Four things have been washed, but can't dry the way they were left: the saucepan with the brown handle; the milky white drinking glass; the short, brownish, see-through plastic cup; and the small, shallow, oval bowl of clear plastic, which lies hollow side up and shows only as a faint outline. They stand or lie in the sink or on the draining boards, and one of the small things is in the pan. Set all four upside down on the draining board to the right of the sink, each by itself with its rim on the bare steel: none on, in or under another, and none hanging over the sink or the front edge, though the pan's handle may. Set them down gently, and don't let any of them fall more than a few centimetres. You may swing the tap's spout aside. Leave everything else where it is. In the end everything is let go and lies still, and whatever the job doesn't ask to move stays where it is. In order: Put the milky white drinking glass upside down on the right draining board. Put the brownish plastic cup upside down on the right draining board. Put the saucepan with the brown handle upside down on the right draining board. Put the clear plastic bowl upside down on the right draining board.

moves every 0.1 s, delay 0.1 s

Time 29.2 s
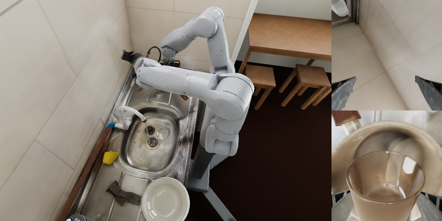C554 R508732499501598520400500502067e552613455 L463642441465532588415450484082e550606342

R491491511506495504490e507497501
R489489514507493505490e509497502
R485486516508490506490e511497503
R482482517509489507490e513496503
R478479517510488508490e515496503
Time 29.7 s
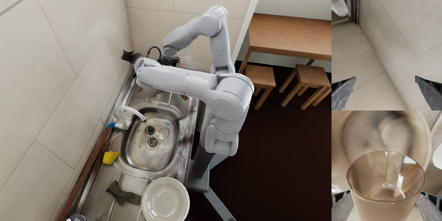C554 R501725508487594533401492486067e557611455 L463642441465532588415450484082e550606342

R475475517511486509490e516496503
R472471515512484510490e518496503
R470467513513483511490e520496503
R468463508513482511490e521496504
R467460503513480511490e522497504
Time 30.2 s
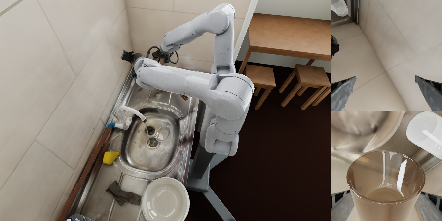C554 R486709516460579546413483454067e566609457 L463642441465532588415450484082e550606342

R466457498514478512490e523498504
R468455493514478512490e523498504
R469454486514477512490e523499503
R471454480514476511490e524500504
R476455474514475510490e524501504
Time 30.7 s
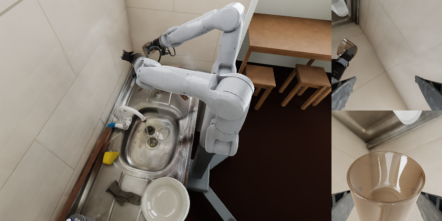C554 R469685511427555540445487417067e577609458 L463642441465532588415450484082e550606342

R480456469514475510490e524501503
R485459466514475509490e523502503
R490463462515475508490e523503504
R495466461515476507490e522504504
R499471459514477506490e521504504
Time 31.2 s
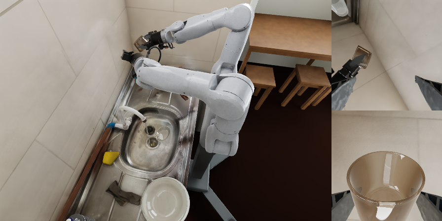C554 R462666493408536512490509401067e588610459 L463642441465532588415450484082e550606342

R503476461513478505490e519505503
R506481462513479504490e518505503
R509485466513481503490e517505503
R510489468512482503490e515505503
R511492472511484502490e513505503
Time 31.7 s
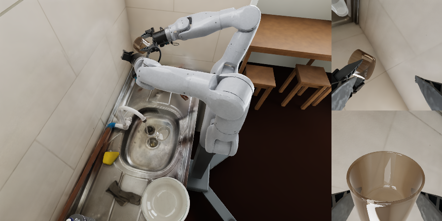C554 R466657474406531485526534409067e596612460 L463642441465532588415450484082e550606342

R511495476509487501490e512505503
R510496480508489501490e510504502
R509498485507491501490e508503502
R507499489505494501490e506503501
R504499493502496500490e503502501
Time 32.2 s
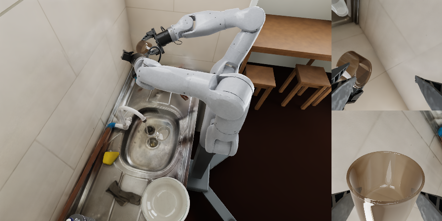C554 R470656465410534473541547421067e601613461 L463642441465532588415450484082e550606342

R501500497e501501501
R499499499
hold
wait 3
L500504503500500496500e495501500
L501514511501502486500e479503497
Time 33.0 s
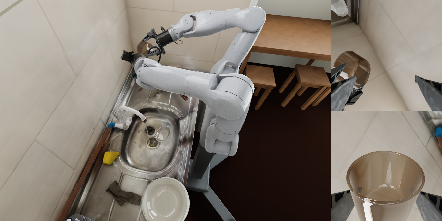C554 R471656464410534472542546422067e601614461 L463643442465533588414452484082e546608341

L505524520503505473500e459509494
L509527524506508462500e444516492
L512521523509510456500e437524490
L511510518511511454500e438531489
L507498510512510458500e445534490
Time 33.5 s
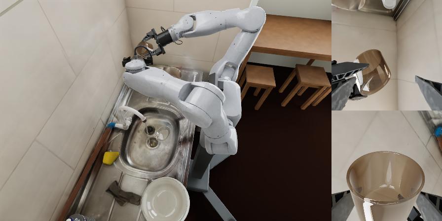C554 R471656464410534472542547422067e601614461 L469654452504534594402519497082e526615338

L501491503512508466500e458530491
L498491500509505479500e475521494
L497497500504501492500e489509497
L499498500
hold
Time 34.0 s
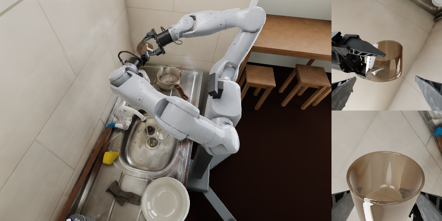C554 R471656464410534472542547422067e601614461 L469651452520519596414550508082e512624336

hold
hold
L503501517e497501512
L508505547e494504533
L513508555e494506539
L511507531e497504522
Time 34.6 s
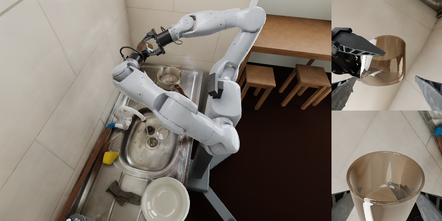C554 R471656464410534472542547422067e601614461 L472652466520519596414550508082e511625342

L502502507
hold
hold
hold
L499500500500500500460
L499500500500500500460
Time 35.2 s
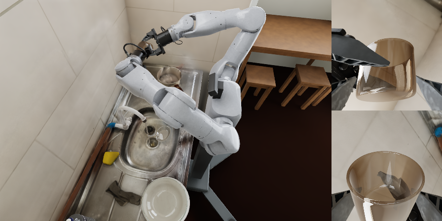C554 R471656464410534472542547422067e601614461 L473653468520519596414550508071e510626346

L499500500500500500460
L499500500500500500460
L500500500500500500460
R501500500500500500517 L500500500
R501500500500500500517
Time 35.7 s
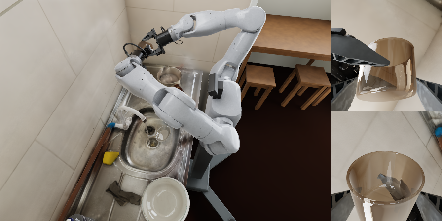C554 R471656464410534472542547422068e601614461 L473653468520519596414550508070e510626346

R500500500500500500514
hold
hold
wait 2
R503496501 L497498499
R506492502 L495496499
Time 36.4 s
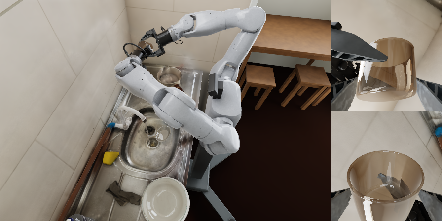C554 R471656464411534471543546422082e602614461 L472652468520519596414550508070e510626346

R506489503 L494495499
R505489503 L496496499
R504490503 L496496499
R504491503 L496496499
R503493502 L497497499
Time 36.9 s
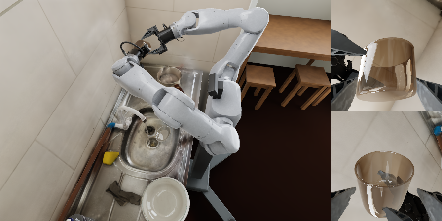C554 R474651465411534471543546422082e605614460 L469650467520519596414550508070e509626346

R503494502 L498498499
R503494502 L498498499
R503494502 L498498500
R502494502 L498498500
R502494502 L499498500
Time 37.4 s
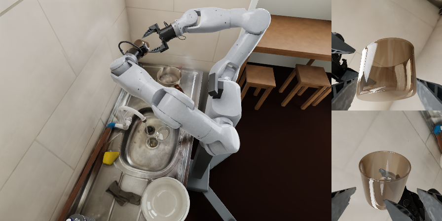C554 R475649465411534471543546422082e607615459 L468649466520519596414550508070e509627347

R502495502 L498498500
R502495502 L499498500
R502495502 L499498499
R502495502 L499498499
R502496502 L498498500
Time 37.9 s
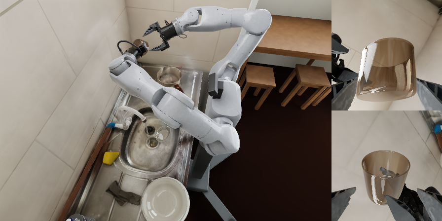C554 R476647466411534471543547422082e608615459 L467648466520519596414550508070e509627347

R502496501 L498498500
R502496501
R502495502 L499499500
R502495502 L499499500
R502495502 L499498499
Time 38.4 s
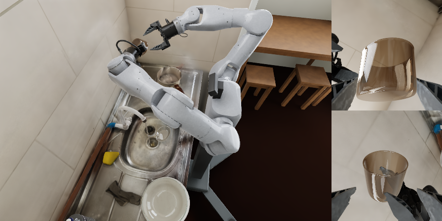C554 R477646466411534471543547422082e609615458 L466647466520519596414550508070e509627347

R501496501
R500498501
hold
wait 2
L498508502498499501490e499501502
L494531507493497502490e495506506
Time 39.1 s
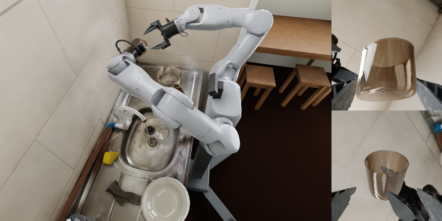C554 R477645466410534471543547422082e609616458 L466648466519520596413549507070e507629348

L489562513486496503490e489514512
L489587517481496505490e484522518
L488602517478495507490e481528521
L490608514478495509490e481533522
L493607511479496512490e483536523
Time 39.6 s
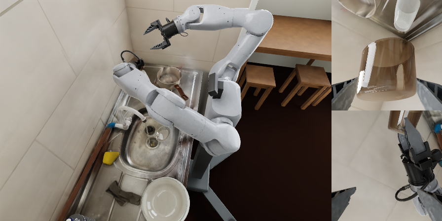C554 R477645466410534471542547422082e609616458 L457692472504554584408534482070e501639356

L497600509480497513490e485538523
L502587509483498513490e488538522
L504571509487499513490e491536519
L505555509490500511490e494531516
L506539508494500508490e497524513
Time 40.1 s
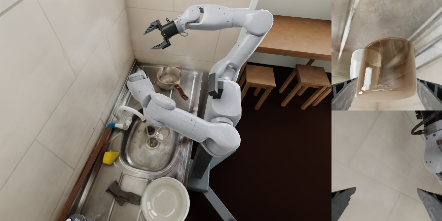C554 R477645466410534472542547422082e609616458 L454734474483575564404502472070e496655365

L505521506497500505490e499515507
L504508504e499506503
L503501503
L501499502
hold
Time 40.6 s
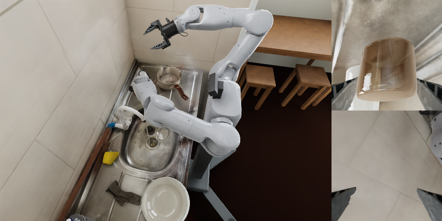C554 R477645466410534472542547422082e609616458 L455740476479575562404497472070e495661368

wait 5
L500506500
L500512500
L500514499
L499511498
L499508499e504496507
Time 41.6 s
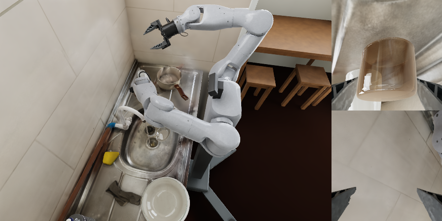C554 R477645466410534472542547422082e609616458 L456744476480575562404497472070e495662369

L499505499500500500514e504494507
L499501499499501501514
L498499499500500501511
hold
hold
